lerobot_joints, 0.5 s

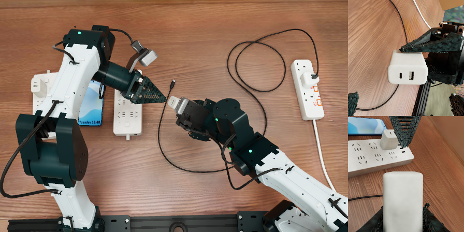R joints 35 74 35 9 -9 -34, 302 -12 163, 61 61 -51, 79 -46 41, 27. L joints -7 116 97 -85 59 44, 326 61 199, -24 -84 -50, -56 -30 77, 78. Camera 47 29 905, 30 -1 -95, -3 -100 0
{"right_j1.pos": 35.2, "right_j2.pos": 73.6, "right_j3.pos": 34.6, "right_j4.pos": 8.9, "right_j5.pos": -8.7, "right_j6.pos": -33.7, "right_grip.pos": 31, "left_j1.pos": -7.1, "left_j2.pos": 116.4, "left_j3.pos": 96.7, "left_j4.pos": -85.0, "left_j5.pos": 59.1, "left_j6.pos": 43.5, "left_grip.pos": 87}

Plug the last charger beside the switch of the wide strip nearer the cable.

{"right_j1.pos": 35.2, "right_j2.pos": 73.5, "right_j3.pos": 34.7, "right_j4.pos": 8.1, "right_j5.pos": -8.6, "right_j6.pos": -33.7, "right_grip.pos": 0, "left_j1.pos": -7.1, "left_j2.pos": 116.4, "left_j3.pos": 96.7, "left_j4.pos": -85.0, "left_j5.pos": 59.1, "left_j6.pos": 43.5, "left_grip.pos": 89}
